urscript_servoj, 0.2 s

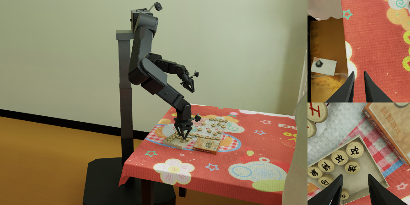R joints 18 59 25 -86 -50 4 49, 288 -454 42, 0 0 -100, 30 -95 0, 40. L joints 7 -27 -44 99 25 10 -51, 472 104 111, 47 -31 -83, -54 -84 0, 16. Torso joints 0. Base. Camera -51 -1969 797, 11 93 -34, 99 -12 0
servoj([0.3127, 1.0276, 0.4370, -1.5097, -0.8771, 0.0617, 0.8622]) # right
rq_move(154) # right
servoj([0.1303, -0.4676, -0.7607, 1.7216, 0.4441, 0.1706, -0.8951]) # left
rq_move(214) # left
set_torso([0.000])
set_base([0.000, 0.000, 0.0000])

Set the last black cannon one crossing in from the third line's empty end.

servoj([0.2799, 1.0426, 0.4914, -1.4980, -0.7738, 0.1854, 0.8163]) # right
rq_move(151) # right
set_base([0.000, 0.000, 0.0002])
